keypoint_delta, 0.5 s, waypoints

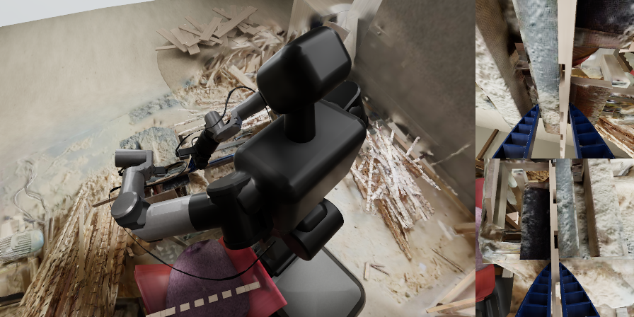R -223 967 532, -52 82 -22, -40 0 92, 9. L -446 960 449, -31 95 7, 39 19 -90, 39. Camera 1017, 0 85 52, 100 0 0

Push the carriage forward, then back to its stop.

R501500496497500509505500492 L502500496506503486494497513
